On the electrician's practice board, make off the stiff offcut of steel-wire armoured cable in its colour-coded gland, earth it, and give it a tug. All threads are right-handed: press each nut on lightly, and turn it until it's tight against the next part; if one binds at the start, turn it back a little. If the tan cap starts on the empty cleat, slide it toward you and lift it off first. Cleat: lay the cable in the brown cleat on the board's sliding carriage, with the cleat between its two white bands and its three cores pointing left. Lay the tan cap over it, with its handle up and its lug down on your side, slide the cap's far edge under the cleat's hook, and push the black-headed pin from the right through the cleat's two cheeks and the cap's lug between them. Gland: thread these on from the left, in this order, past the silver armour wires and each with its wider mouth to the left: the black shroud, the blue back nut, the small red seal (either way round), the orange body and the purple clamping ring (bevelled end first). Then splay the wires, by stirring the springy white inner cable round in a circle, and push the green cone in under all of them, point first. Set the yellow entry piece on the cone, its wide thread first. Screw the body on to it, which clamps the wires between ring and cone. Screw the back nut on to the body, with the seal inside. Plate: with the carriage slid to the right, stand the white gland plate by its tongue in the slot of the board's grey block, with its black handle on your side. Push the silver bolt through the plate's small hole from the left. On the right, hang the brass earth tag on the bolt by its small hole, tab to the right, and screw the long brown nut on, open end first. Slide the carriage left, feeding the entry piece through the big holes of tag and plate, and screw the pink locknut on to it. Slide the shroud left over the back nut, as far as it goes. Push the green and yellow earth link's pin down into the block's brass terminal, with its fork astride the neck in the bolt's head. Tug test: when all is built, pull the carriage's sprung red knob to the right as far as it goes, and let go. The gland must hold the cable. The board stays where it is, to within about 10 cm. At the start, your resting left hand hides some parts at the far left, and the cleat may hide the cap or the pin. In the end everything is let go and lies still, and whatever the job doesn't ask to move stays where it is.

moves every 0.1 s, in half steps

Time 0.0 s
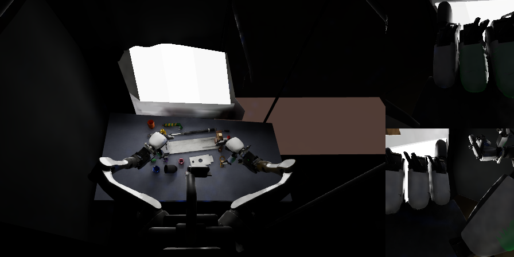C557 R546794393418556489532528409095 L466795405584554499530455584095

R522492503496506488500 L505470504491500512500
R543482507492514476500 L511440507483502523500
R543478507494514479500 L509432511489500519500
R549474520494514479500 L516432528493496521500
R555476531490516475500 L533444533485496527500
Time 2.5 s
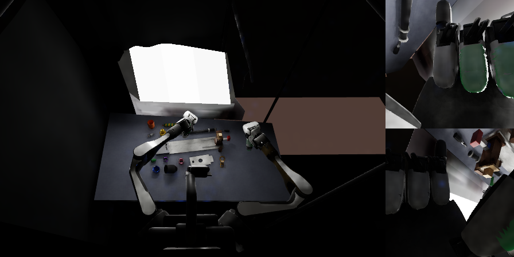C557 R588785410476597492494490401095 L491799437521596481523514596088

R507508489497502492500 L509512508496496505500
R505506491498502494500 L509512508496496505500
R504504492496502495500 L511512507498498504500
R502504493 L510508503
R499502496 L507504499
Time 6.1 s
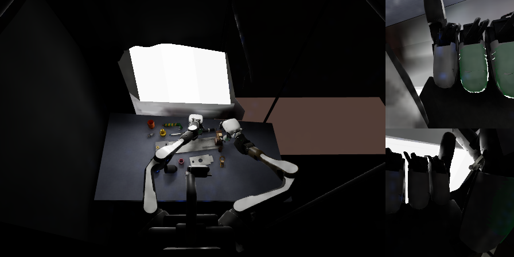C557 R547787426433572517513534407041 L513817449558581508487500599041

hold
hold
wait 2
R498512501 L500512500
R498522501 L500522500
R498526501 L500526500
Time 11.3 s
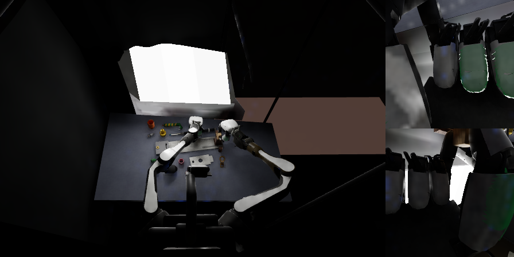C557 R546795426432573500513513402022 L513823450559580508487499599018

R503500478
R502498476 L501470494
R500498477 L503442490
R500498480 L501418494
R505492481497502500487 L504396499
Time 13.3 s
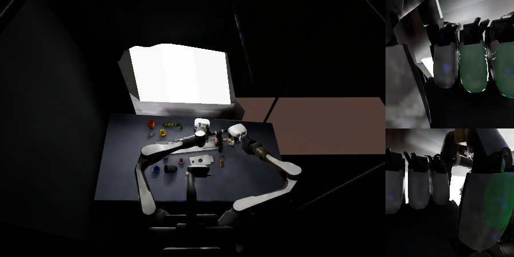C557 R562798419446584501517512402017 L521796425557582507486501599018

R502498499 L502492503
L502492503
L501488507
L500482510
L500478513
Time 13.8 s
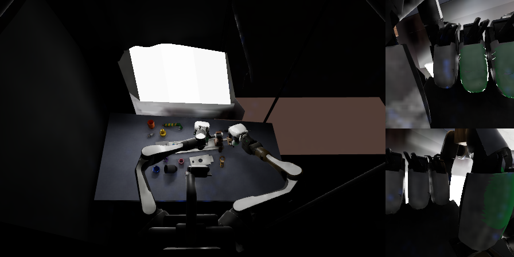C557 R563798419446584501516512402017 L521800423556583506486502599018

L502472516505498496490
L503468518506498495490
L503468518506498495490
L503468518508500497490
L502474516
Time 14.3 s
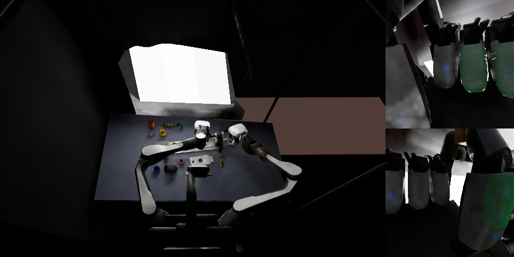C557 R563798419445584502516512402017 L522798424557582507486501599018

L500484510
L498494504
hold
hold
hold
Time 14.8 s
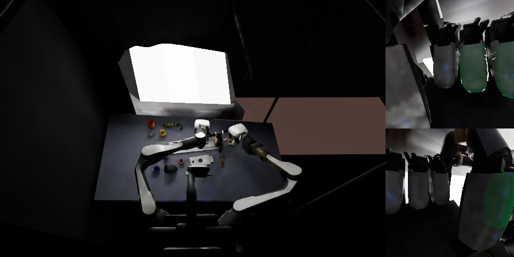C557 R563798419445584502516512402017 L522797424557582508486500599018

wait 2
L503502500499508511490
L504504499497516522490
L510502500497512515490
L513500497498504504490
L508502497
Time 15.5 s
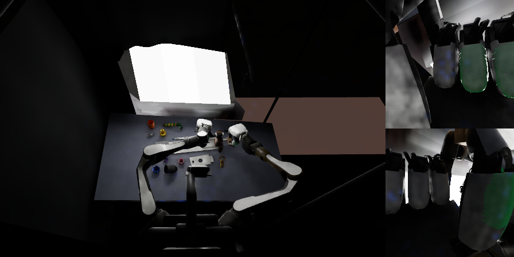C557 R563798419445584502516512402017 L522797425549587503493501600018

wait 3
L502504499
L502508499
L502510499
L504510499
L502508499
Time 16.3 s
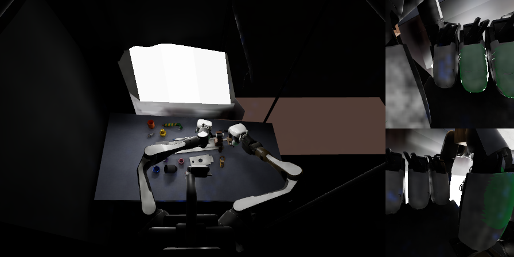C557 R563798419445584502516512402017 L522799424549587503493501600018

L497506500
L500508500
L503508500
L502510499
L499512498
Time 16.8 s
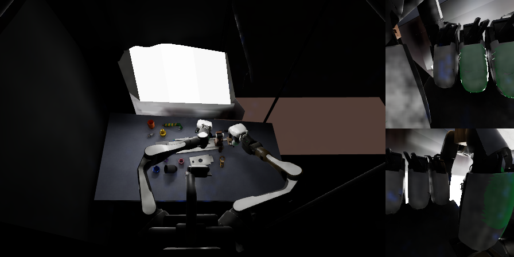C557 R563798419445584502516512402017 L522800425549587503493500600018

L500514500
L500516500
L499516498
L500514497
L500506500
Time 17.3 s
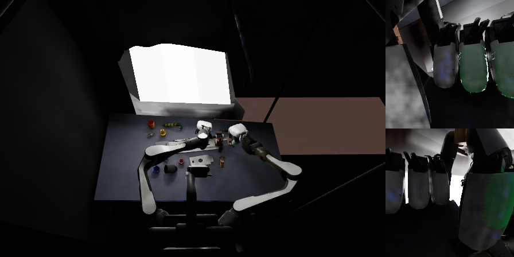C557 R563798419445584502516512402017 L522802425549587503493500600018

L500504500
hold
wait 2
R492472499501502514490
R482444499500502530490
R471448505504498528490
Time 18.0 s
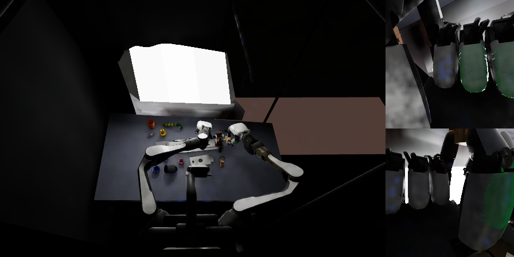C557 R560792418434575501512513402017 L522803425549587503493500600018

R468468507505498519490
R460484503501498517490
R467492500499498511490
R471502502499496508490
R472510504499496511490
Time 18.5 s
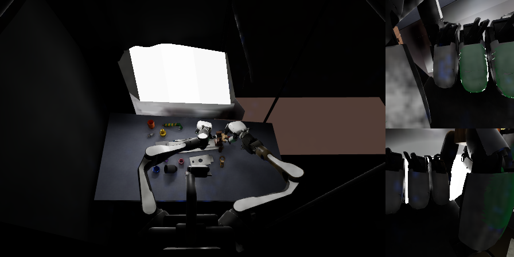C557 R554788419426567501511514402017 L522803425549587503493500600018

R472512504500496510490
R480514503499498506490
R481510502498498507490
R484510502498498507490
R485510504499498506490
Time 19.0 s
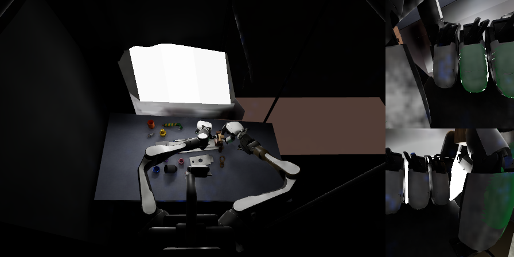C557 R549790420421561499512514402017 L522803425549587503493500600018

R484510502499498506490
R488508501
R493506501
R497504500
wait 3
R498510501
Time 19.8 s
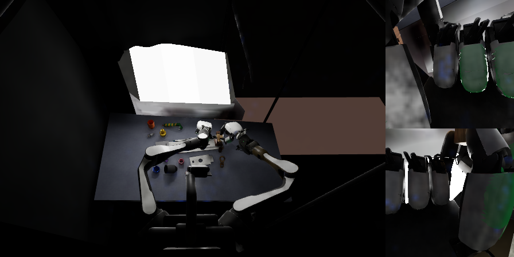C557 R547791420420559499512514402017 L522803425549587503493500600018

R499518506502500503490
R501520504
R501518502
R503508500
R507502502
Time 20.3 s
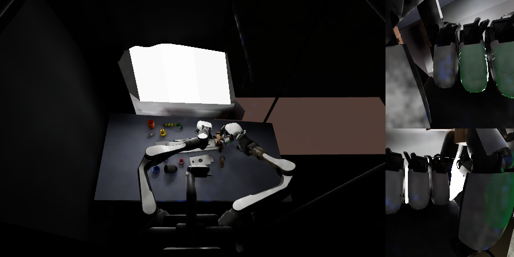C557 R548794421419558499512515402017 L522803425549587503493500600018

R510502503
R512502503
R507504499500500487490
R503506500502500476490
R496506498502502473490
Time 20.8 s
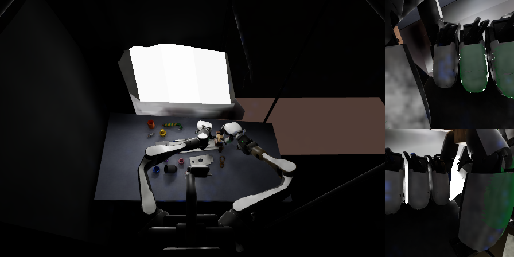C557 R548794421425566501514517402017 L522803425549587503493500600018

R495506496500502474490
R494504495499502486490
R489502493
R493502498496494501490
R497502502497488500490
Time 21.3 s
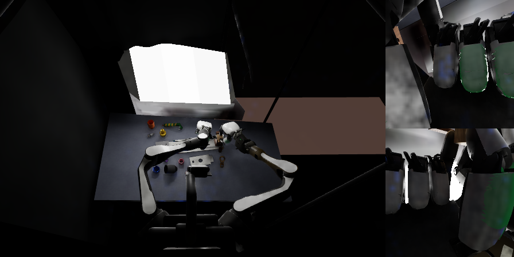C557 R547795421430571500516516403017 L522803425549587503493501600018

R503504508499488496490
R502504509501490494490
R501504507502498496490
R500504503502506496490
R497504500500510500490
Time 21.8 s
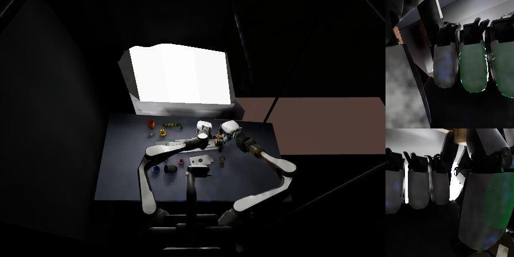C557 R547795423432573500518517403017 L522803425549587503493501600018

R498502497497510502490
R496502495497510502490
R498502497496510501490
R495502496497512502490
R495502496497512502490
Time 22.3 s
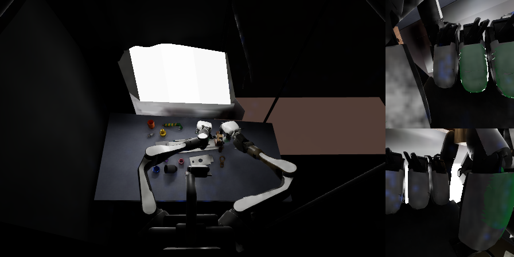C557 R547795423433574506510517402017 L522803425549587503493501600018

R498502497497504502490
R499502498497494502490
R500502500498490501490
R504502502500490497490
R501502502500492497490
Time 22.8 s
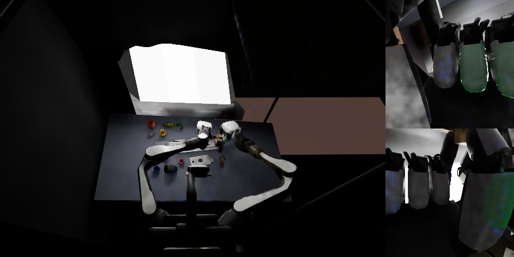C557 R547795423431572503513516402017 L522803425549587503493501600018

hold
hold
hold
hold
R500504503
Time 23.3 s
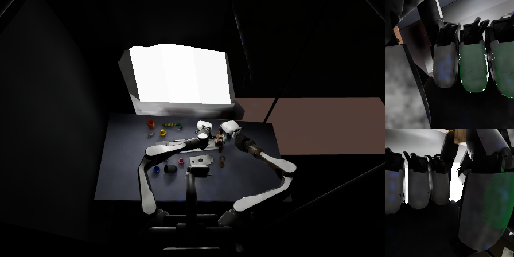C557 R547795424431572501514516402017 L522803425549587503493501600018

R499504506
R499504508
R499504508
R499504508
R499502508
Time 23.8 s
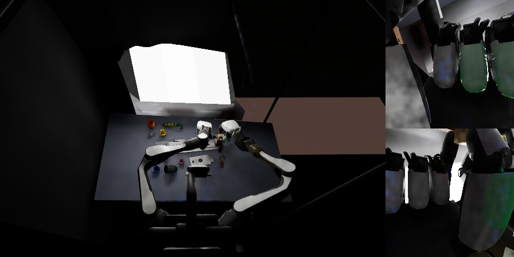C557 R547795425431572501514515402017 L522803425549587503493501600018

R501502507
R501504504
R500504503
R500504503
R500504503
R500504503
R500504503
R500504503
R500504503
R500504503
R500504503
R500504503
R500504503
R501502502
R500500500
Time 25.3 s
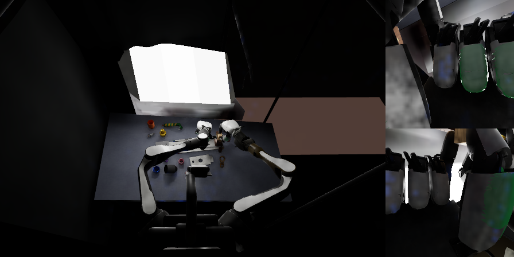C557 R547795425431572501514515402017 L522803425549587503493501600018

R500500500502500499525
R500500500502500499525
R500500500502500499519
R499502498500500500511
R498504497497500500508
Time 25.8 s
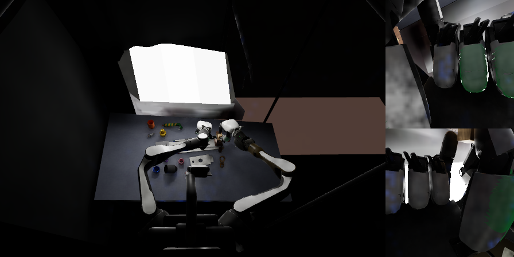C557 R547794426431573503514517402030 L522803425549587503493501600018

R500504497497500500506
R499504496499500498505
R499500498500500500505
hold
R525472516498506497500
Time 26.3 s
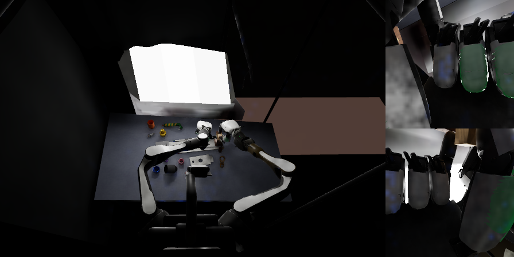C557 R547795425432574501515514402032 L522803425549587503493501600018

R553446530494512492500
R559460550494516495500
R560488565496518498500
R546512556496514495500
R525532549495510494500
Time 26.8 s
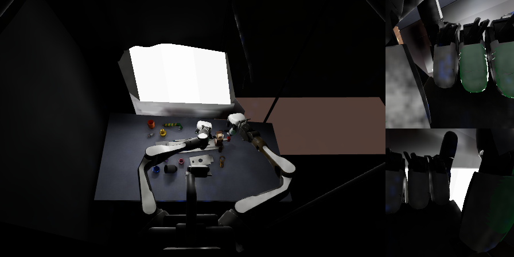C557 R560791436437577505504510401032 L522803425549587503493501600018

R516544551494510495500
R514548547492508493500
R513554546494508492500
R509556544495508494500
R505556539495508494500
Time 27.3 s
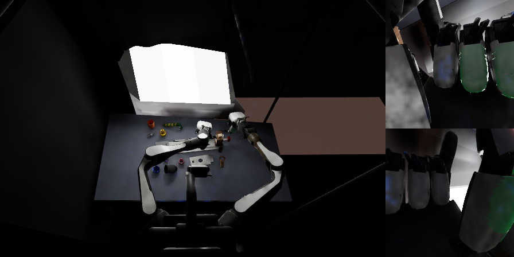C557 R564803446442581506495504400032 L522803425549587503493501600018

R500536526
R496530518498502497500
R499530516498502497500
R504530515498504497500
R501526512
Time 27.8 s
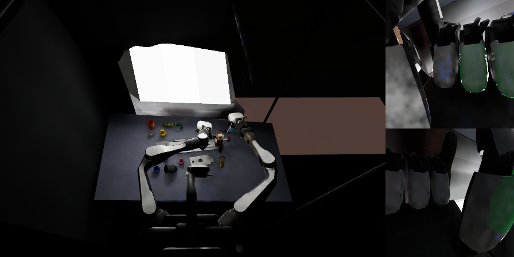C557 R564810450444583506492502400032 L522803425549587503493501600018

R500520510499502498500
R499518508
R499516508499502498500
R501516507
R501514507
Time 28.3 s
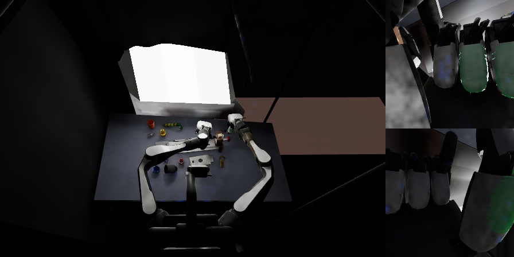C557 R565815451445584506490501401032 L522803425549587503493501600018

R501510507499500498500
R502504506
R501500504
R500498503
R501498504
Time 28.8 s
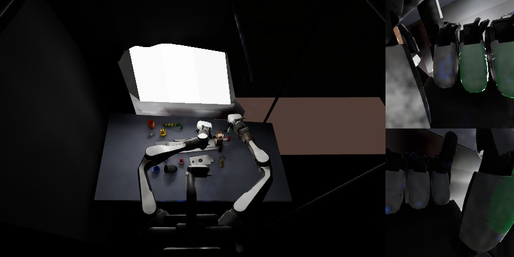C557 R565816452446584506490501401032 L522803425549587503493501600018

R501498504
hold
hold
hold
R498510501
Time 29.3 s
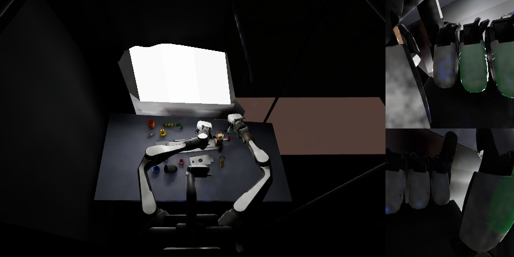C557 R565816452446584507489501401032 L522803425549587503493501600018

R498520501
R502528499
R502520499
R502516499
R503516500
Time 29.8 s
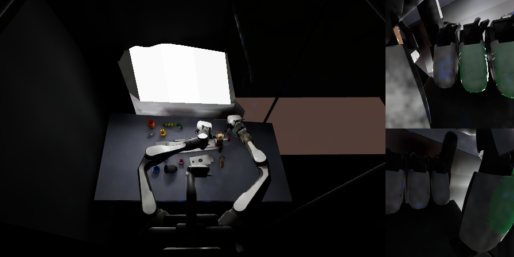C557 R565819452445584507489500401032 L522803425549587503493501600018

R503518500
R502520499
R500520500
R500514500
R502508499500500497466
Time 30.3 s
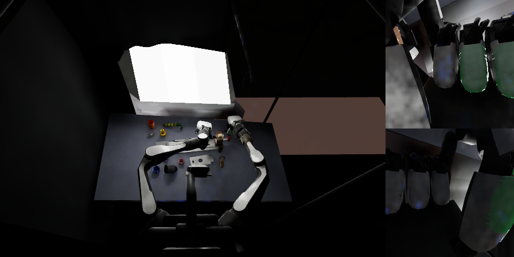C557 R565822453445583507489501401033 L522803425549587503493501600018

R499508496500500497465
R496506495498500501478
R496504495498500501489
R499504496500500500489
R500504497499500498489
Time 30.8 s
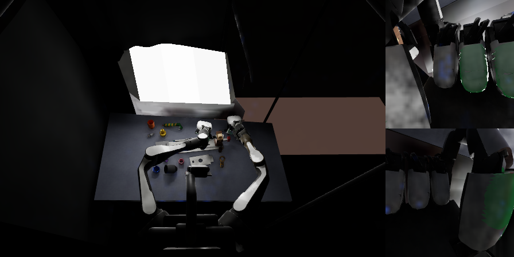C557 R565822453446584507490502401015 L522803425549587503493501600018

R500504497
R500504497
R500504497
hold
hold
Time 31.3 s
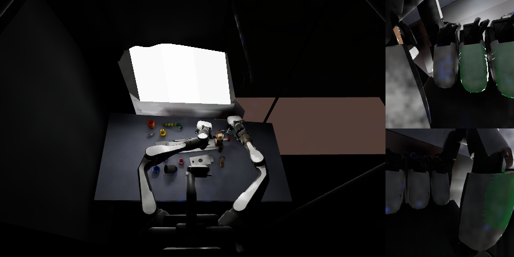C557 R565822453446584507489502401015 L522803425549587503493501600018

hold
R513464477508490504490
R527426459516480508490
R541404438522480516490
R567392436530484512490
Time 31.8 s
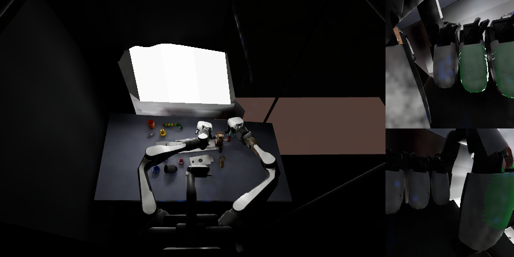C557 R566813444442581506503510401015 L523803424549587503493501600018

R565402421530486512490
R553414408530486512490
R521444433526490510490
R499472460518496507490
R482490481513498507490
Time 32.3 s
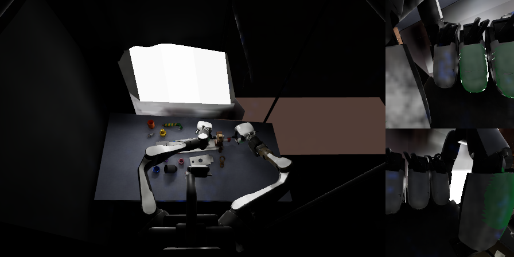C557 R573803428438577514511526404015 L523803424549587502493501600018

R477494487511498507490
R484494492509498505490
R485492494508500507490
R488494494508500507490
R486494495508500507490
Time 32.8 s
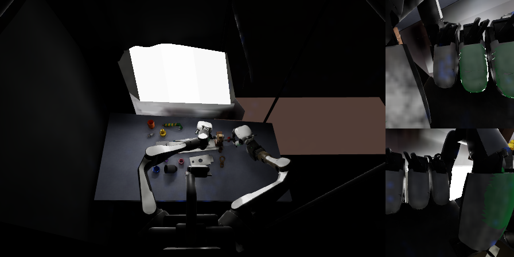C557 R569804424435574516512531406015 L523803424549587503493501600018

R488494497508498504490
R489492499508500504490
R494490502505500504490
R496488505504500505490
R501488507
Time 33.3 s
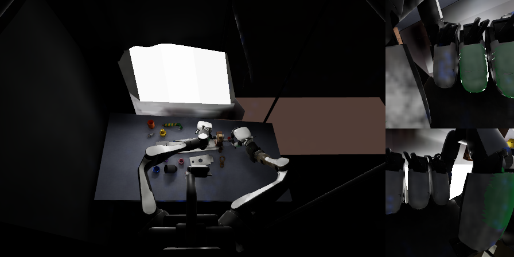C557 R567805423434573517513533406015 L523803424549587503493501600018

R501488507
R501488507
R501490507
R501494504
R502496503
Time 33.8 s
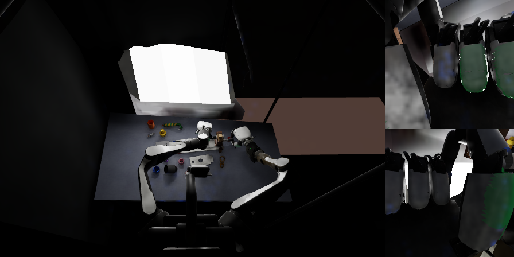C557 R567804423434573518512534407015 L523803424549587503493501600018

R501498502
hold
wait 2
R498496501501502502490
R498492501
R494492499
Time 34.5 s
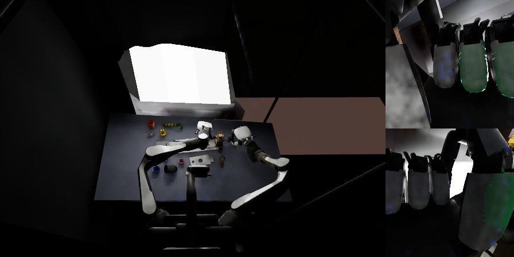C557 R567803424433572519511535407015 L523803424549587503493501600018

R489498499
R489500499
R490500497
R492502499
R491502502
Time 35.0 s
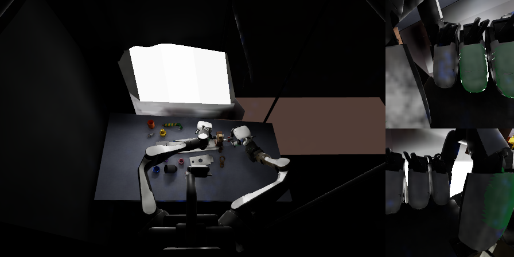C557 R566802424433572520511536407015 L523803424549587503493501600018

R493504501
R491504502
R490502497
R491498495
R491496495
R492496493
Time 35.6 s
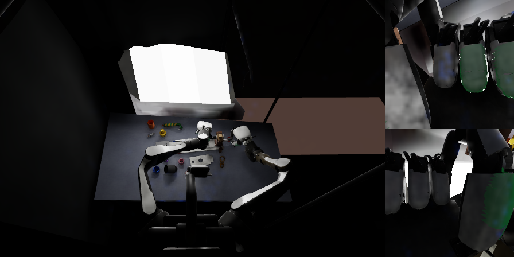C557 R566802424434573520511535407015 L523803424549587503493501600018

R492496493
R491496495
R490500497
R487504500
R484502499
